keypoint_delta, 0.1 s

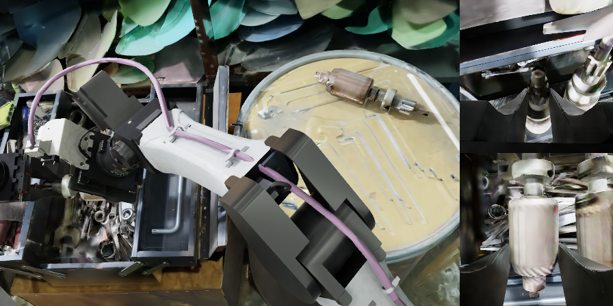R -259 687 359, -66 75 7, 2 -7 100, 49. L -365 690 361, 22 94 25, 2 -27 96, 23. Camera 697, -8 86 51, 100 9 0

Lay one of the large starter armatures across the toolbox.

R503518496503498538501505451 L501516492501508472503495515
